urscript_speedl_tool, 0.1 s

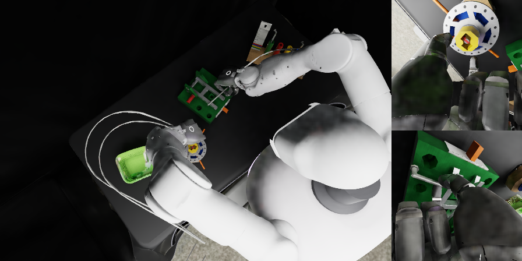R 113 1138 406, -3 99 -11, 62 -7 -78, 3, tips -37 -90 189, -36 -100 190, -22 -78 94, -2 -80 88, 17 -86 79. L -25 1036 146, -11 99 -13, 64 17 75, 51, tips -57 67 193, -56 129 193, -27 82 91, -7 83 86, 12 89 76. Camera 1208, -1 98 20, 100 1 0

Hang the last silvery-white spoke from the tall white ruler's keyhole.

speedl(in_tool([0.001, -0.002, -0.054, 0.00, 0.00, 0.00]), a=5) # right
rq_move(255) # right
set_thumb([0.000, 0.000, 0.000]) # right
set_index([0.000, 0.000, 0.000]) # right
set_middle([0.000, 0.000, 0.000]) # right
set_ring([0.000, 0.000, 0.000]) # right
set_little([0.000, 0.000, 0.000]) # right
speedl(in_tool([0.000, 0.000, 0.000, 0.00, 0.00, 0.00]), a=5) # left
rq_move(111) # left
set_thumb([0.000, 0.000, 0.000]) # left
set_index([0.000, 0.000, 0.000]) # left
set_middle([0.000, 0.000, 0.000]) # left
set_ring([0.000, 0.000, 0.000]) # left
set_little([0.000, 0.000, 0.000]) # left
